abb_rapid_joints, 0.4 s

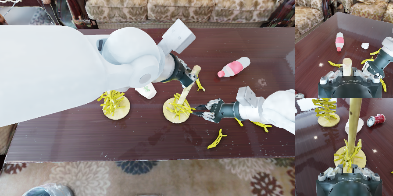R joints 23 30 -81 84 61 -13 -33, 542 -208 106, 30 56 -77, 88 -47 0, 23. L joints -52 -73 91 -87 -111 22 -1, 588 -157 298, 36 -62 -70, -87 -50 -1, 21. Camera 302 0 707, 45 -1 -89, -1 -100 1
T_ROB_R: MoveAbsJ [22.7,30.4,-80.7,84.1,60.6,-12.6,-32.8], vmax, fine, tool0;
T_ROB_R: g_MoveTo 23.1;
T_ROB_L: MoveAbsJ [-51.6,-73.1,90.8,-86.5,-111.4,22.2,-0.7], vmax, fine, tool0;
T_ROB_L: g_MoveTo 21.4;

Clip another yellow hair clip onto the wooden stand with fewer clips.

T_ROB_R: MoveAbsJ [22.7,32.3,-80.3,83.1,61.2,-13.2,-32.4], vmax, fine, tool0;
T_ROB_R: g_MoveTo 49.6;
T_ROB_L: MoveAbsJ [-51.6,-73.2,90.9,-86.5,-111.4,22.5,-0.5], vmax, fine, tool0;
T_ROB_L: g_MoveTo 9.1;
